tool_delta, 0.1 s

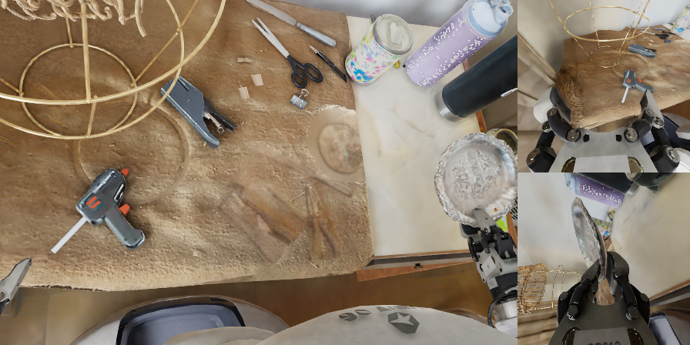R 575 589 179, -10 21 97, 32 93 -16, 3. L -161 565 88, 18 27 95, 98 -1 -19, 126. Camera 719, 28 90 33, 95 -30 0

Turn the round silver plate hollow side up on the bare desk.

R496517523487498513497
